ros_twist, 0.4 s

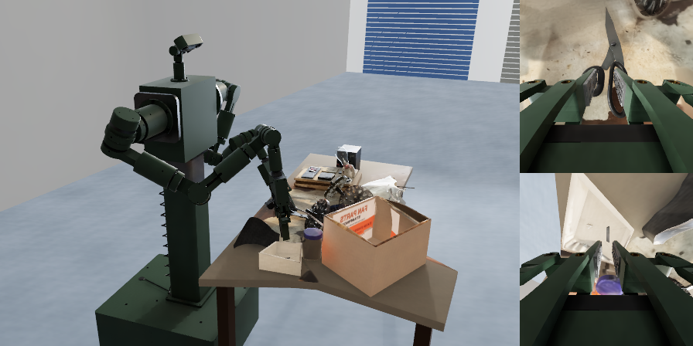R 522 -261 99, 14 1 -99, -53 85 -7, 17. L 424 126 24, 55 -16 -82, -28 -96 0, 28. Camera 949 -1674 859, -32 88 -34, 94 34 0

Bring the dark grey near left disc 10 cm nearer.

right_twist: {linear: {x: 0.000, y: 0.000, z: 0.000}, angular: {x: 0.00, y: 0.00, z: 0.00}}
right_gripper: {position: 0.018}
left_twist: {linear: {x: 0.002, y: 0.004, z: 0.053}, angular: {x: 0.00, y: 0.00, z: 0.00}}
left_gripper: {position: 0.029}
